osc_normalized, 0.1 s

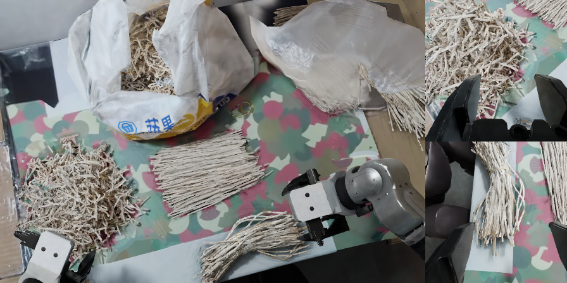R 170 -131 106, -5 59 -81, 100 8 0, 69. L 194 218 94, 54 -43 -72, -63 -77 -1, 49. Camera 80 22 989, 26 -6 -97, -21 -98 0

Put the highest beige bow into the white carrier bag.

[0.000, 0.000, 0.000, 0.000, 0.000, 0.000, -0.69, 0.069, -0.012, 0.037, -0.016, -0.017, 0.011, -0.33]
